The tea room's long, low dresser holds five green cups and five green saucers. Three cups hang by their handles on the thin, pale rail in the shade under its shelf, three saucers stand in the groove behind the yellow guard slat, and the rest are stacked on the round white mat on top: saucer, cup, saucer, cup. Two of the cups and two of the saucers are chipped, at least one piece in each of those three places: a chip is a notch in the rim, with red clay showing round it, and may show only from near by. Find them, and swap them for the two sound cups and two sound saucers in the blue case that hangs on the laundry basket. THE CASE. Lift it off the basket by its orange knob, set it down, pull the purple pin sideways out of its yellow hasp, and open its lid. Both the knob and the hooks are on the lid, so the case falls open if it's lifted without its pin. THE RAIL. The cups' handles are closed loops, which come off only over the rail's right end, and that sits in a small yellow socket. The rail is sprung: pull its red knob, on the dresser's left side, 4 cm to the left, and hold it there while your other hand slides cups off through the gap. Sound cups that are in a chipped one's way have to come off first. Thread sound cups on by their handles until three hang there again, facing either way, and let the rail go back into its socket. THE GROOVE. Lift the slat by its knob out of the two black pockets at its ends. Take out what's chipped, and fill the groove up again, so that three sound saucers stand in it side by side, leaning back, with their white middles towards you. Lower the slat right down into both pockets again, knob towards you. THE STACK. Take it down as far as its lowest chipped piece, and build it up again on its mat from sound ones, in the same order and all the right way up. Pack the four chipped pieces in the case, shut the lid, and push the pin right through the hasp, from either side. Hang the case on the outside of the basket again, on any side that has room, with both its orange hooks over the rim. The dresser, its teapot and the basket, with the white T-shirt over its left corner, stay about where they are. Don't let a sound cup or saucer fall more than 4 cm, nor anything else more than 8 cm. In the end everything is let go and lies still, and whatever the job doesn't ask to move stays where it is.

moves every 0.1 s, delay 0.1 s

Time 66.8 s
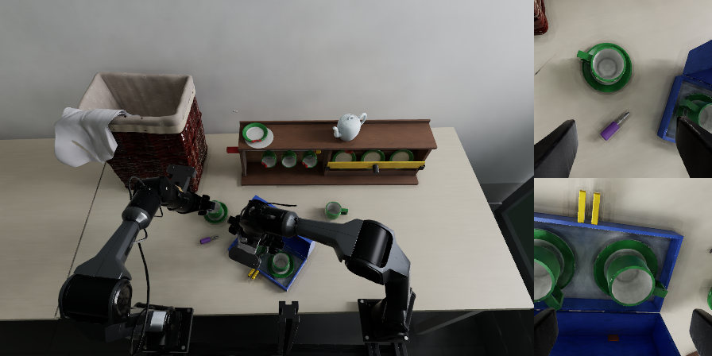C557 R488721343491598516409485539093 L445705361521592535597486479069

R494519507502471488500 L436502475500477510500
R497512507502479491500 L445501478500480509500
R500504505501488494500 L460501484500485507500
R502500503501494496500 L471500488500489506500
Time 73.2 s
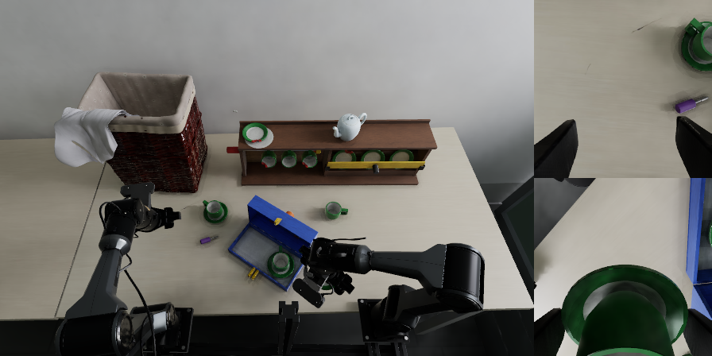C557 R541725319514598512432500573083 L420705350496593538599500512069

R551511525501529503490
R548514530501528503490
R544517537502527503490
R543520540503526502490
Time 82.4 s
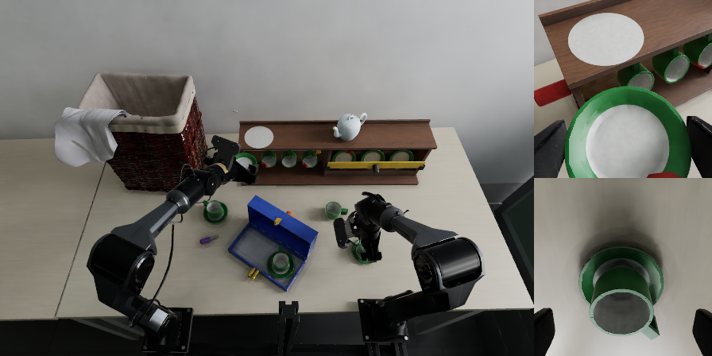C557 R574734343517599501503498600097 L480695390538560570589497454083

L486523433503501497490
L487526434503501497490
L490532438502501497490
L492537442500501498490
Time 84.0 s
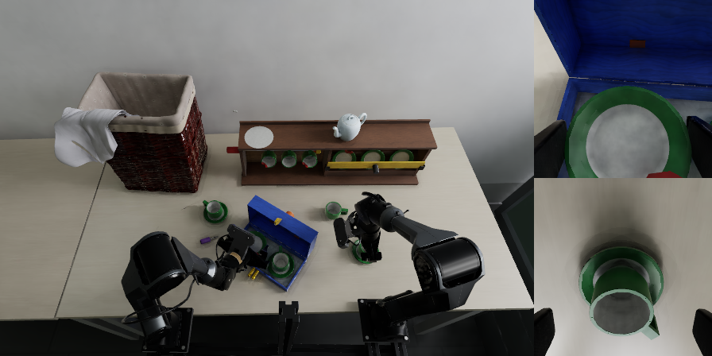C557 R574734343517599501503498600097 L487739348536564568588501452083

L499501501
L499501501
hold
hold
hold
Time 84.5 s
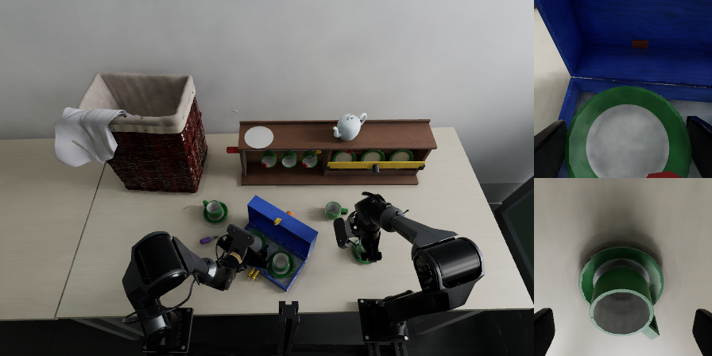C557 R574734343517599501503498600097 L486739349535564568588501453083

hold
L500507501
L501515501
L501517501499500500490
L503515500
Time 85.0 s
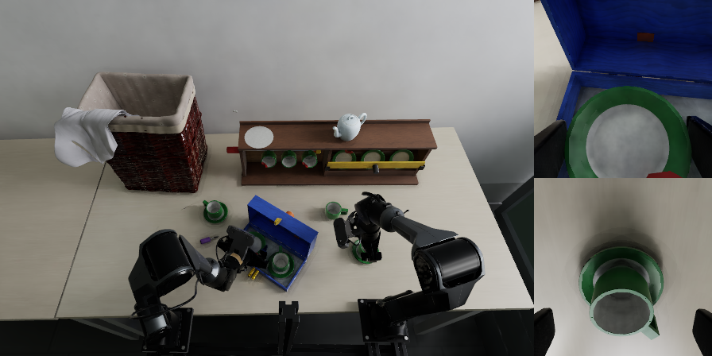C557 R574734343517599501503498600097 L486742349534564569589501455083

L503512500
L502510500
L502506500
L502502500
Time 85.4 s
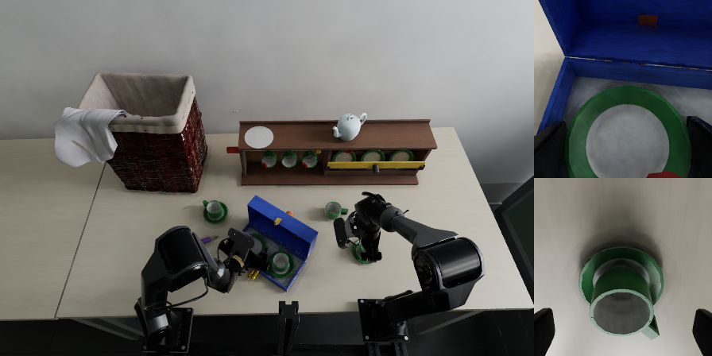C557 R574734343517599501503498600097 L486746349534564569590501455083

hold
hold
hold
hold
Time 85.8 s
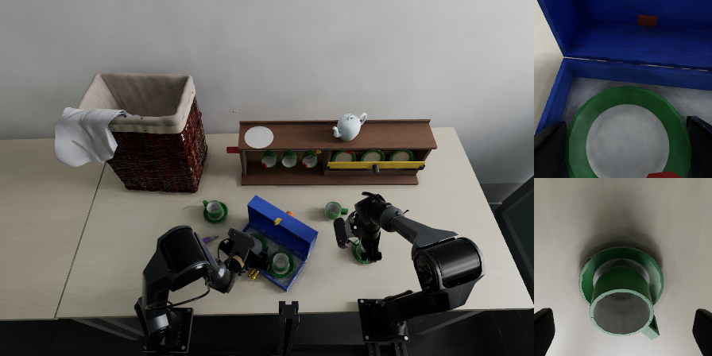C557 R574734343517599501503498600097 L486747349534564569589500455083

hold
hold
hold
hold
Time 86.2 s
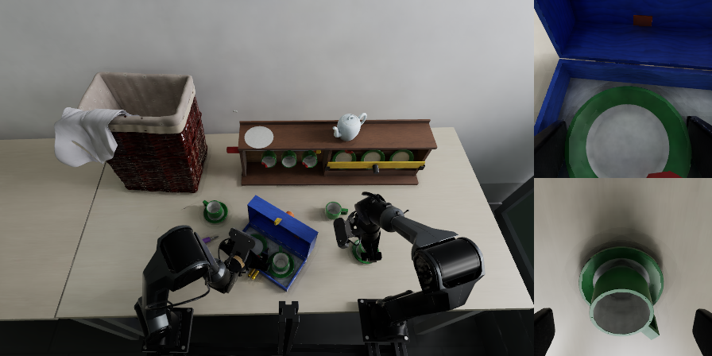C557 R574734343517599501503498600097 L487746349535564568589501454083

hold
L499501499500500500514
L499501499500500500509
hold
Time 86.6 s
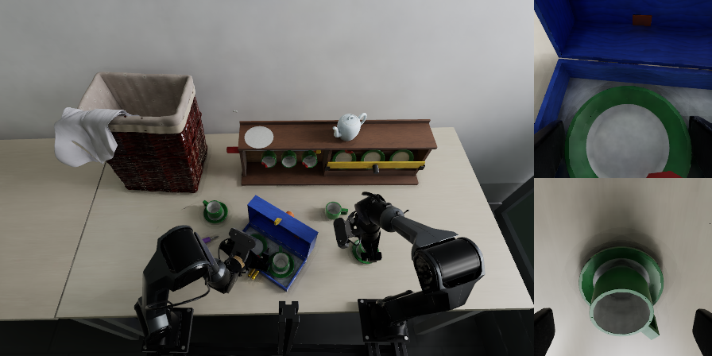C557 R574734343517599501503498600097 L487747349535564568589501454090

hold
hold
hold
hold
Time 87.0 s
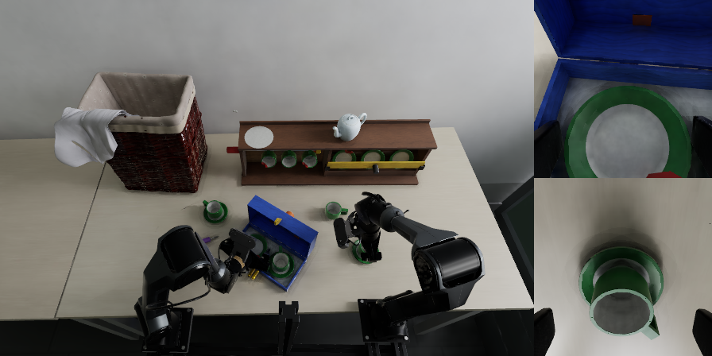C557 R574734343517599501503498600097 L487747349535564568589500454092

L494492491
L490485482
L487478479500499500500
L485477479500497500500
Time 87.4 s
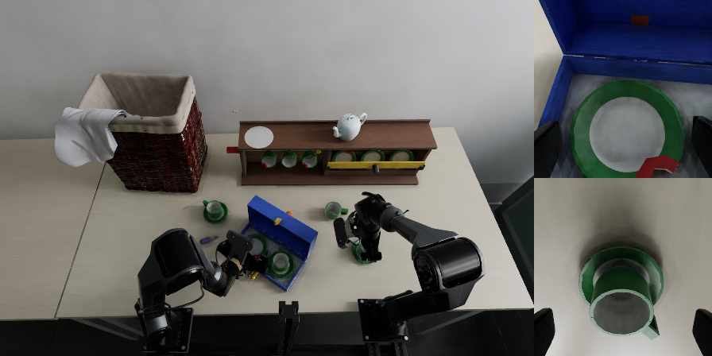C557 R574734343517599501503498600097 L485744346536563569589500454092

L478476493502489499508
L471476505503481497508
L461481519505473497500
L454486527506468498500
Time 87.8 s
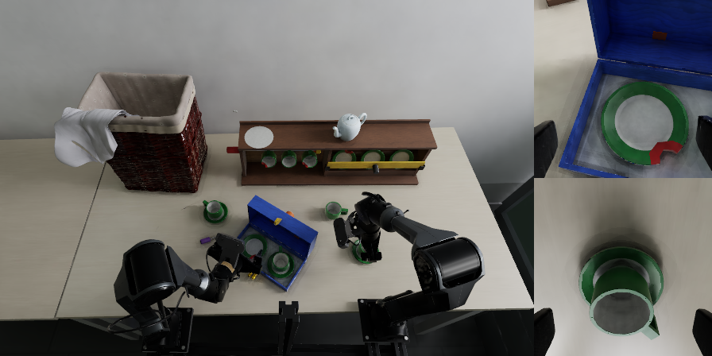C557 R574734343517599501503498600097 L478736344528560575594500466099

L452494534507466499500
L453499539507465500500
L461505538506469500500
L468508535506473499500
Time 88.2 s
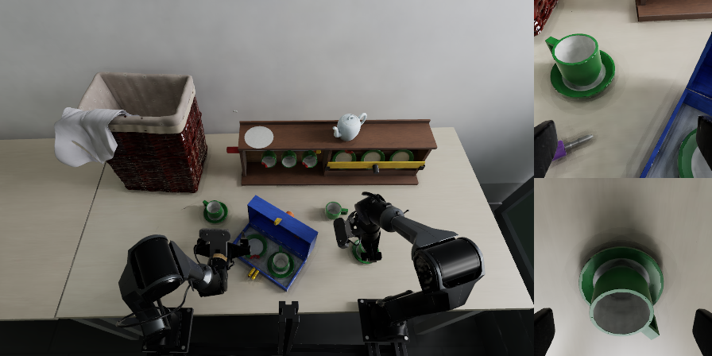C557 R574734343517599501503498600097 L463734355498554584600502501099

L477508527504481499500
L485506521503487499500
L492503512502492499500
L496501507502496499500
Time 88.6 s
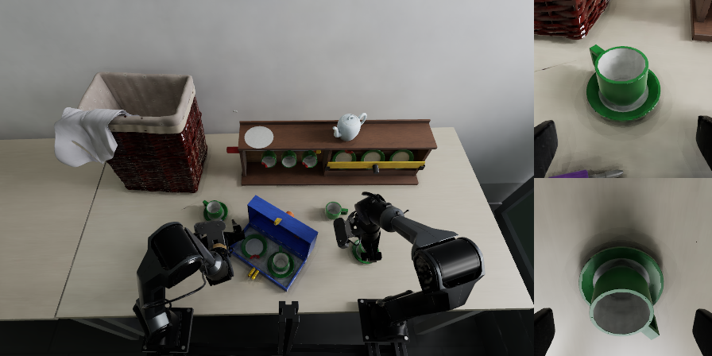C557 R574734343517599501503498600097 L456737363481551584598502521099

L498499503501497499500
L499499502
L500499502
L500499502
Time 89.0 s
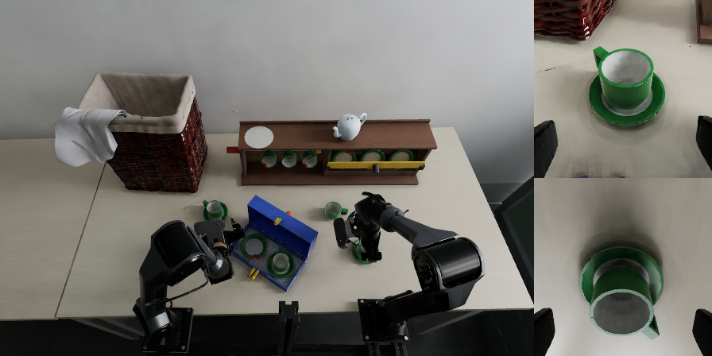C557 R574734343517599501503498600097 L455737364480550584597501523099

hold
hold
hold
hold
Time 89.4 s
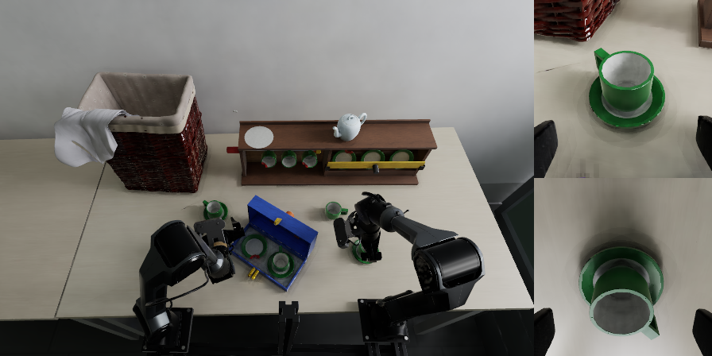C557 R574734343517599501503498600097 L455737364479550584597500524099

hold
L498505509
L496510519
L496514525
L499515527
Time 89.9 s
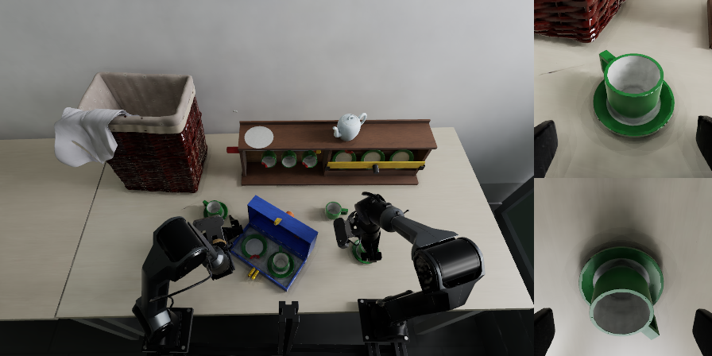C557 R574734343517599501503498600097 L453739367477550583596501526099

L500514524501503499500
L500512522501503499500
L500510520
L499509521
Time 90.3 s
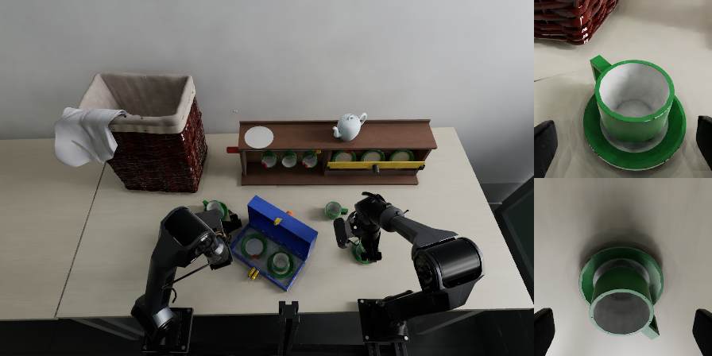C557 R574734343517599501503498600097 L451744375477550583597502525099

L500508519
L500507516
L502504510
L503501505
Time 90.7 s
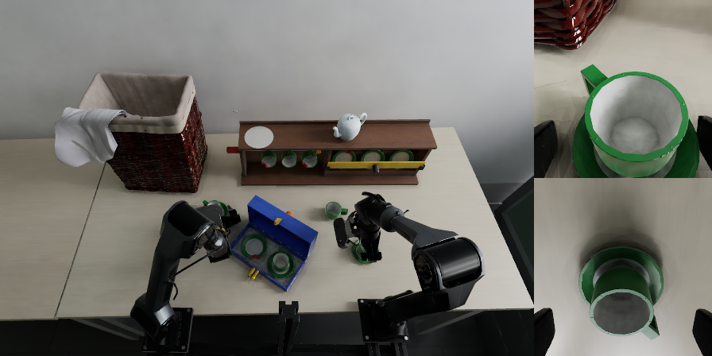C557 R574734343517599501503498600097 L450747381478550584597501525099

L503500502
L503499501
L503499501501501499492
L503499501501501499492
